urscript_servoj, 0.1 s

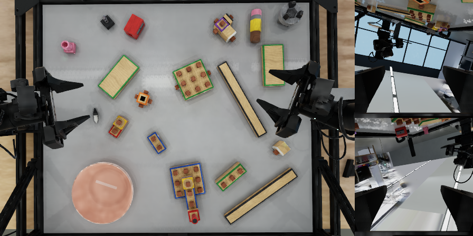R joints 2 13 2 3 27 19, 71 -219 173, 43 89 -15, -86 45 24, 80. L joints 5 8 7 -13 -8 -17, 43 225 174, 22 -95 -24, 93 28 -25, 80. Camera -5 -6 716, 1 1 -100, -1 -100 -1
servoj([0.0427, 0.2336, 0.0275, 0.0551, 0.4764, 0.3242]) # right
rq_move(0) # right
servoj([0.0956, 0.1433, 0.1145, -0.2342, -0.1424, -0.2985]) # left
rq_move(0) # left

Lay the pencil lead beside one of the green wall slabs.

servoj([0.0643, 0.2529, 0.1655, -0.2882, -0.1577, -0.4308]) # left
